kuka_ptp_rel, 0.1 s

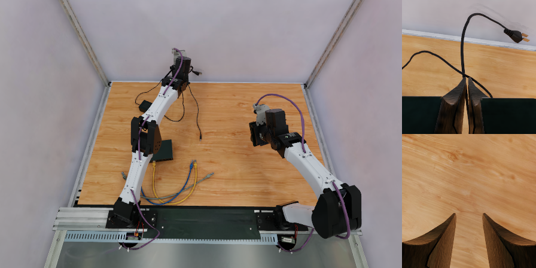R joints 15 74 53 -25 -3 -4, 324 -209 138, 65 24 -72, 35 -94 0, 35. L joints -21 147 143 -28 -26 -13, 649 136 157, 87 14 -48, 14 -99 -3, 2. Camera -152 20 963, 51 1 -86, 1 -100 0

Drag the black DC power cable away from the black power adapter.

R: GRIP(34.4)
L: PTP_REL {A1 0.02, A2 0.13, A3 0.21, A4 -0.13, A5 0.07, A6 0.02}
L: GRIP(0.0)
